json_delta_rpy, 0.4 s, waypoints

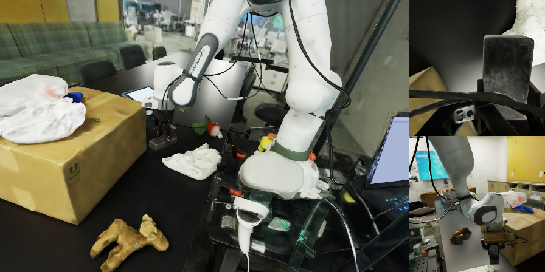R 499 -42 126, -1 2 -100, -91 41 2, 51. Camera 185 661 647, 16 -84 -52, -95 -28 16

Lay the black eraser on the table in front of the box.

{"arm": {"position": {"x": -14.5, "y": 113.7, "z": -20.1}, "rotation": {"roll": -0.9, "pitch": -0.8, "yaw": 18.0}, "grip": 0.12}}
